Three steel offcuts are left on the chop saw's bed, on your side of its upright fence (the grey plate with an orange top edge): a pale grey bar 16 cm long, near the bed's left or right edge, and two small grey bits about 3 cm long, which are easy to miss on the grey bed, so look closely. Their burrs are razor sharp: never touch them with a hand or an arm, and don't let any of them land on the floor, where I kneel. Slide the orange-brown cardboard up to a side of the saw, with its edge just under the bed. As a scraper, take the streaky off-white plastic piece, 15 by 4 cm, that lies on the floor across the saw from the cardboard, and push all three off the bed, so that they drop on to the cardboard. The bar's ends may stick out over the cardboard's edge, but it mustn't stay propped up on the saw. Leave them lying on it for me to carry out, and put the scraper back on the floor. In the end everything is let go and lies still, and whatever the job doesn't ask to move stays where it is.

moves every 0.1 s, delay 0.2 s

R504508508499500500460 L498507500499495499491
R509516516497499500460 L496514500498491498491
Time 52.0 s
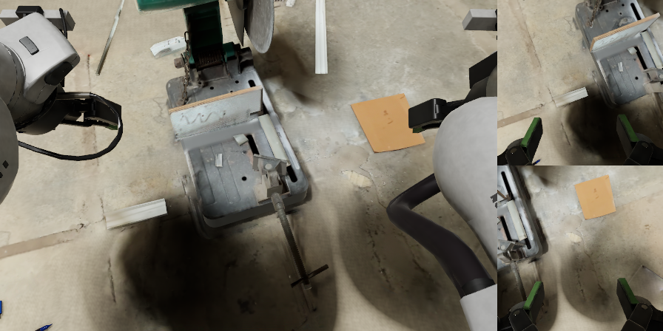C559 R569616337499590544600501500090e554567190 L434615339503590544600498497091e447567191

R514525525496498501460 L494523501497484497494
R518531532494498501460 L492529502497480496500
R520534535494497500460 L492533503497477496500
R520533538493496500463 L492534503497476495500
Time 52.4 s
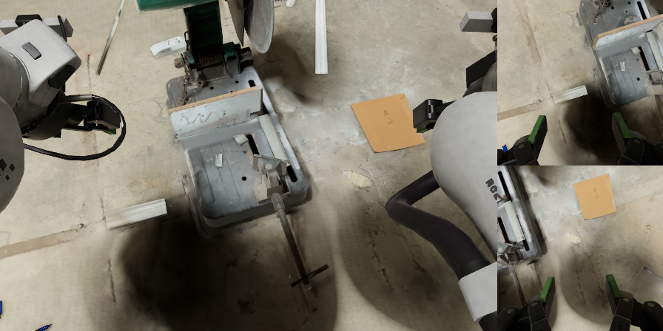C559 R570620340499590543600502499062e555563194 L432619338502591542600496505082e449566192

R520531539493495500473 L493534504497475495500
R520529540493495500483 L493534504497475494500
R520529541493495500493 L493533504496475494500
R519530541494495500500 L492534505496475494500
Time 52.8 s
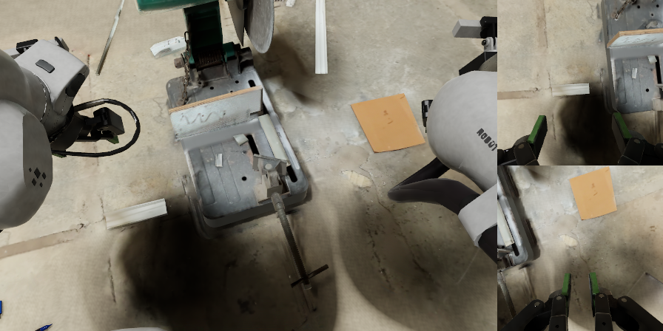C559 R575631349497593537600503500023e558552209 L430629338496592538596492528082e454563196

R519530541494496500500 L492533505497475494500
R519530541494496501500 L492534505497475495500
R518530542494496501500 L493534505497476495500
R518530543494496501500 L493534505497476495500
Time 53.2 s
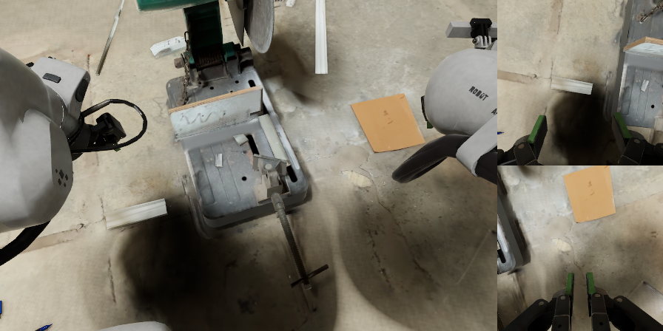C559 R580641358497595531600503502019e561545227 L427640338493594532586489550082e459558203

R519531543494496501500 L493534505497476494500
R519531543495496501500 L492534505496475494500
R519532543495496501500 L492534505496475494500
R520532543495496501500 L492534506496475495500
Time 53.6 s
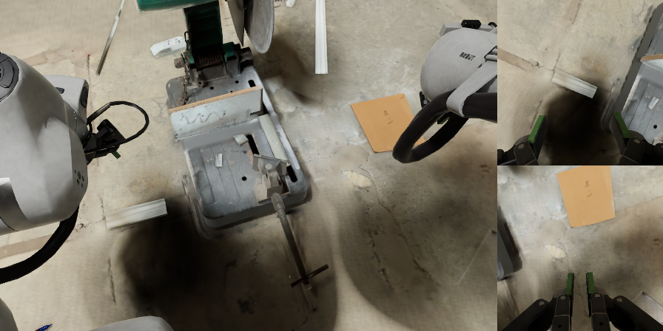C559 R584649367495596526600504504019e563541243 L425649338491596527574488567082e461554210

R520532543495496501500 L493534506497475495500
R520532543495496500500 L493534507497475495500
R520532543494495500500 L494534507497476494500
R519532542494495501500 L493534508497476494500
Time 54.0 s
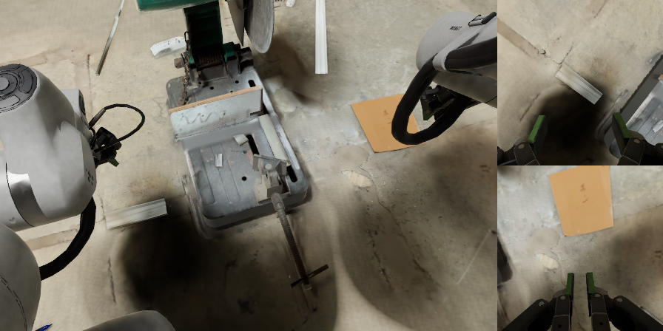C559 R590659378493598520600506505019e562543264 L422660338490598520552488585082e462548223

R519532541494495501500 L493533509497475494500
R520532541494496502500 L493532510496475494500
R521532540493496502500 L494532511496475494500
R521532540493496502500 L494533512496476494500
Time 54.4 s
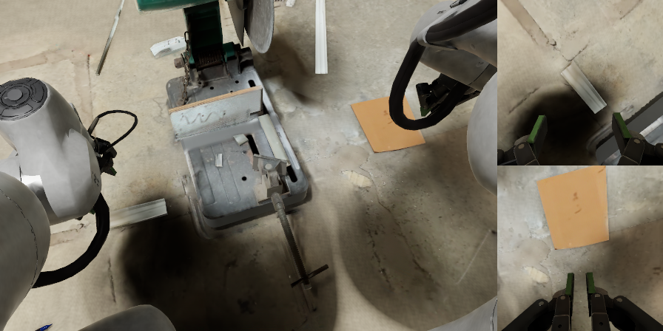C559 R594669388493599515600506508019e561548282 L420671337491599513530490595082e460544235

R520532541494496502500 L494534513497476494500
R519533541494496502500 L494535513497476494500
R518533541494496503500 L494537512497476494500
R518533541494496503500 L493540512497477495500
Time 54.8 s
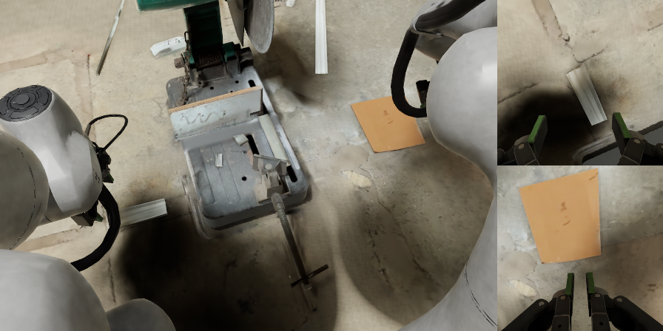C559 R600679397493599509599506509019e561556297 L418680337494600507507493600082e455542249

R517535540495496503500 L493542512497480496500
R516537538496496503500 L494543512497483496500
R511528529497497503500 L497531512498488497500
R508527524498497503500 L498529512499492497500
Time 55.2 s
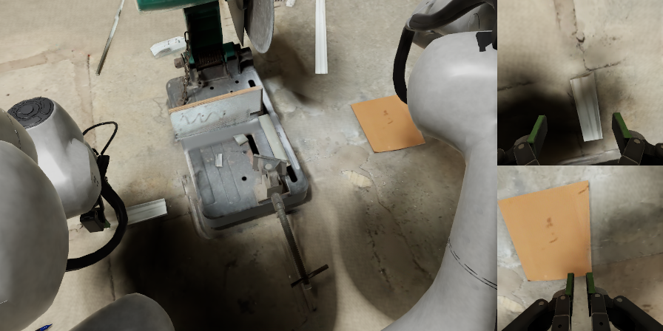C559 R605688407493600502599507511019e564567310 L415692337497600502484497599082e446542263

R506524520498497503500 L499525512500494499500
R504522517499498503500 L498523511501495500500
R503517514499498503500 L497518510501496500500
R502515511500498503500 L497515509501497500500
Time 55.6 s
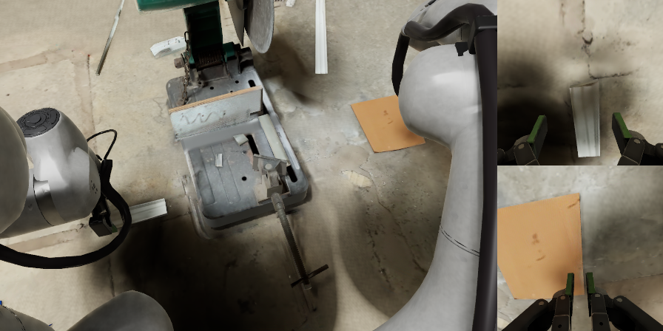C559 R607696412493600500599507512019e566576317 L415700338500600500477500597082e437544272

R501513509500498503500 L496512508
R500511508500498503500 L497510508
R500510507500498503500 L498509508
R499509506500498503500 L499508509
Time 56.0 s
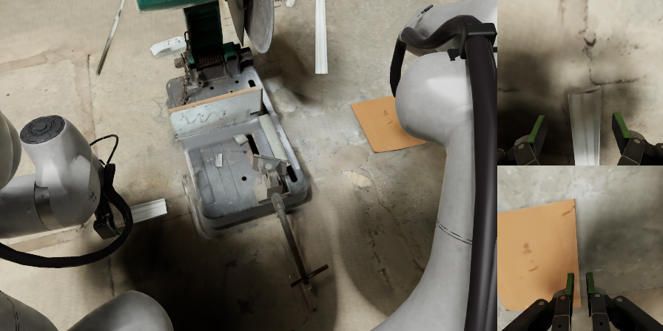C559 R608702414492600498599508512019e567581320 L415706338501600499474501597082e431547277

R499509506501499503500 L499508509
R499509506501499503500 L499507509
R500507506501499503500 L499506508
R500504506501498503500 L499503508
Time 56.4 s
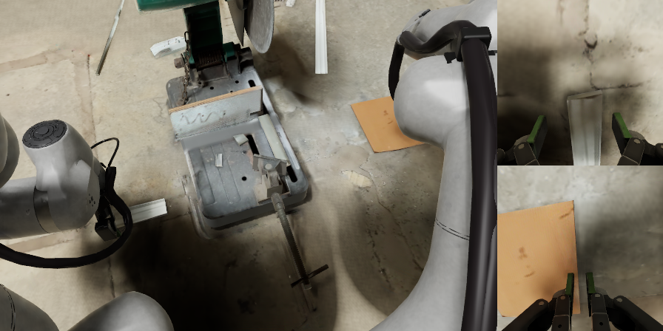C559 R608705414492600498599508512019e568584321 L415709338501600499474501596082e429548280

R500502506501498503500 L499501508
R500500506501498502500 L499499508
R500500505501499502500 L499498508
R499500505501499502500 L499498508
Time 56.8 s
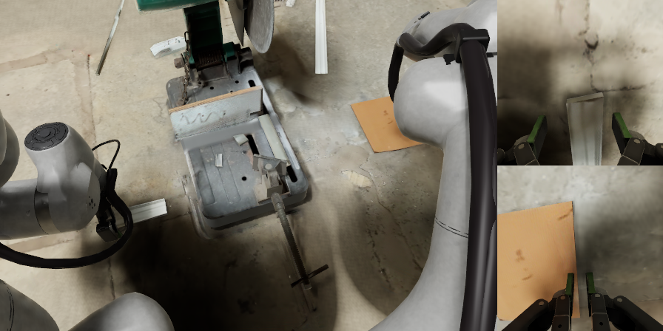C559 R609707414492600497599508512019e568585322 L415710338501600499473501596082e428549282

R499500504 L499499507
L500499504
L500500502
hold
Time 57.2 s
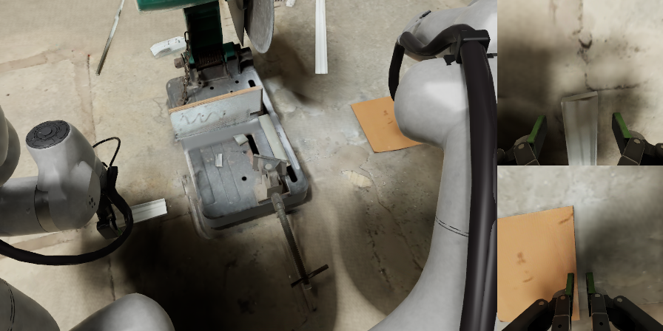C559 R608707415491600498599509513019e568585322 L414710340500600500473500596082e428549282

hold
hold
hold
hold
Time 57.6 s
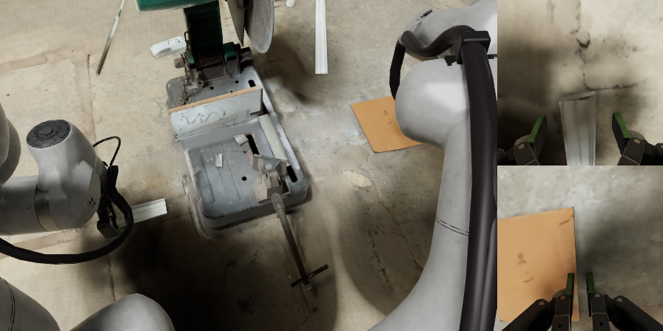C559 R608707416490599498599510513019e569586322 L414710340500600500473500596082e428549282

hold
R501502498
R502504498500499500500
R502506498
R502507498
R501507500
R501507501
R501507502
R501507502
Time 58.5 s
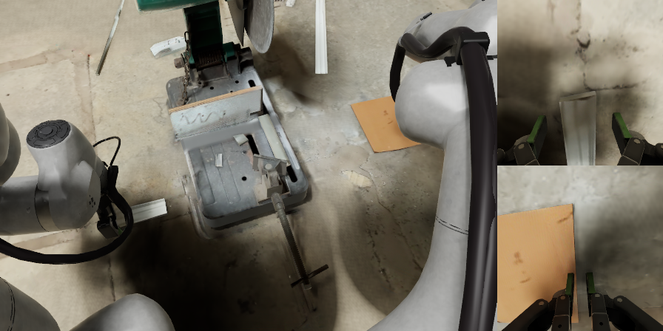C559 R609709415490599497598511514019e569587322 L414710340500600500473500596082e428549282

R502509502
R502511502
R502512502
R500500500500500500500
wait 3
R498500501
R496502502501500499500
R489503501
R482504500
R472505498
R463504495501498499500
R456503492
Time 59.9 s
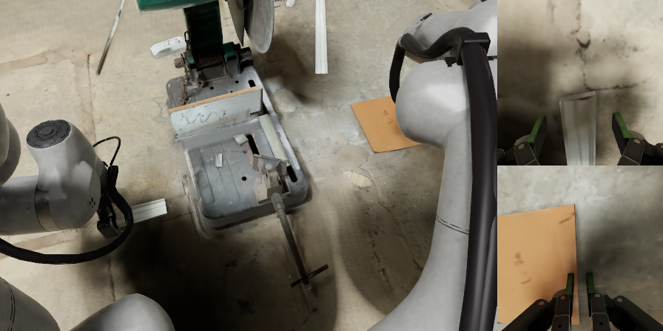C559 R608709415489599498598511514019e569587322 L414710340500600500473500596082e428549282

R452503489500498499500
R451504485
R453504483499499499500
R455501481
